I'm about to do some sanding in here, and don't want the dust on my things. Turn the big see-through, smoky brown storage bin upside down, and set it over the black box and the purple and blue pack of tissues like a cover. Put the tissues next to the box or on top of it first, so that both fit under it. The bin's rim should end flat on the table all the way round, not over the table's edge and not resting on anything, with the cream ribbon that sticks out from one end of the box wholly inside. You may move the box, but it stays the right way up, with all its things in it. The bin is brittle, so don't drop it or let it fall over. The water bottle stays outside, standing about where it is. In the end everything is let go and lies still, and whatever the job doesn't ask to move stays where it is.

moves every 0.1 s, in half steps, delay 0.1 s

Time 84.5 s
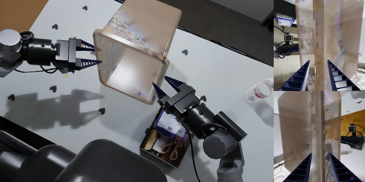C577 R511719309439537570422485440044e564701192 L463719330594533501493515599045e367671276

R514490498487476482500 L488490508507524528500
R509492500487474482500 L495492503504526527500
R507494501487474482500 L497492504504526527500
R505492502487474482500 L498490505505526529500
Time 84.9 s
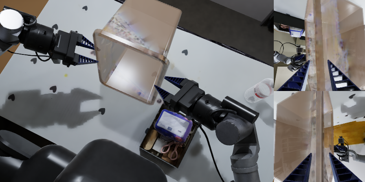C577 R512718307433551554432487428044e570693203 L461718330584552486509512599045e371663285

R505494502485474483500 L498490505505526529500
R508492503485474483500 L501488506507526528500
R506492504487476482500 L502490504504526527500
R502492504487476482500 L504488503504526527500
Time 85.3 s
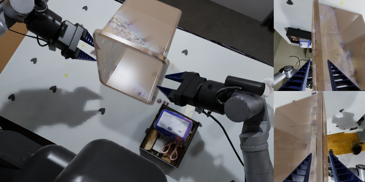C577 R513717307432565534446486417044e572684217 L460717330567569473526513596045e379658294

R495492504485474483500 L508490503504526527500
R493490508485474483500 L511488499504526527500
R494494507493486490500 L509492500503514516500
R500496504 L505494502
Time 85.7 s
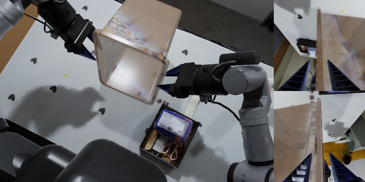C577 R512715307436575515459483410044e569675231 L461715330546581465540517590045e390656302

R503502501
hold
hold
hold
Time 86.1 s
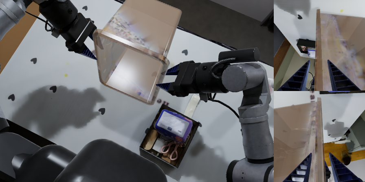C577 R512715307436575515460483410044e569674232 L461715330545582465540517590045e391656302

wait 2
R500500500500500500460 L500500500500500500460
R500500500500500500460 L500500500500500500460
R500500500500500500471 L500500500500500500471
R500500500500500500485 L500500500500500500486
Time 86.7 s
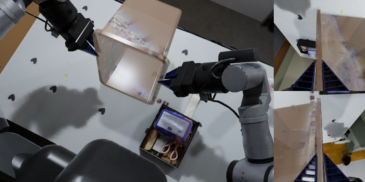C577 R512715307436575514460483410016e569674232 L461715330545582465540517590016e391656302

R500500500500500500485 L500500500500500500486
R500500500500500500485 L500500500500500500486
R510480502504498498490 L509480500505498497490
R520460504509498496490 L520460500509498496490
R545462512523494492490 L542462500520496491490
R565476516532492489490 L559474499532494487490
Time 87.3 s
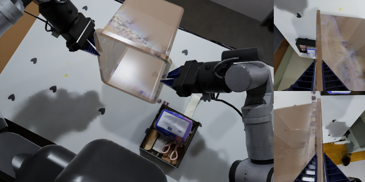C577 R515712308437576517461488409016e570673231 L464712330547583469539512591016e389654301

R544488508519496493490 L540486496520496491490
R543490502517496494490 L540490490518498491490
R562490504525494492490 L557492489524494491490
R555490505522496494490 L553488490523496492490
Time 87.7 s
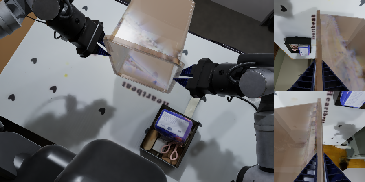C577 R526710309441577526466506406016e574672227 L474710328554583485534494594016e384651299

R550492494518496496490 L548492480519496493490
R560494482518496496490 L557496471519496493490
R564494476517496494490 L561496465518498491490
R561494474515498495490 L557496462514498493490
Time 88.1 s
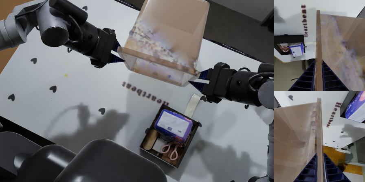C577 R538710306443575534471520407016e578672219 L485710324558582499530480593016e383651298

R561496469514498498490 L557496457514498496490
R559498470513496498490 L555496458514498496490
R557496466510498498490 L554496455511498495490e529530515
R555498463508498498490 L555498452509498496490e536536516
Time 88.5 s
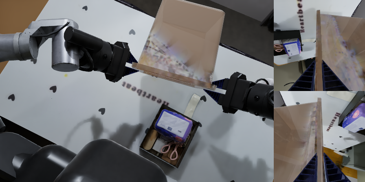C577 R549710301444573538474529408016e581672211 L495710316560580507526472592016e386652300

R555498463508498498490 L553496453510498498490
R554498464511498499490 L551498454512500497490
R555500461513500498490 L553500453514500496490
R555502461512500497490 L551502454514500496490
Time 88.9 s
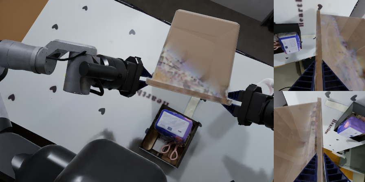C577 R561711291444572542478536409016e584672202 L507711305561578515523465591016e397661304

R554504459518500496490 L552506455519502493490
R552508455523502493490 L552510455523502492490e567566497
R543510460520504495490 L543510460519502493490e560562491
R530514470523506493490e483530437 L530516475525506492490
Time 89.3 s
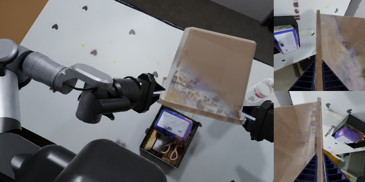C577 R571714282447568551480548415016e583674190 L517714296564573525521452585016e409671304

R522518476533508491490e472542427 L523520487532508489490
R505524478535510490490 L508526494533510491490
R493526481533512491490 L497528499533510491490
R480530476533514491490 L486534498532512489490e452546463
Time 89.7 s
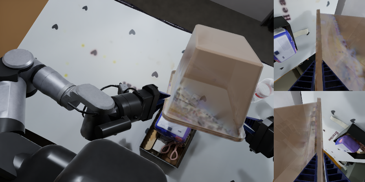C577 R574719277454558568479567429016e577682175 L521719294570561537522433571016e410681300

R470536470533514491490 L479538492532514489490e438546454
R462536463527512492490 L470540483524512491490
R459530460521512492490 L466536479518510491490
R466522465517510494490 L472528482514508493490
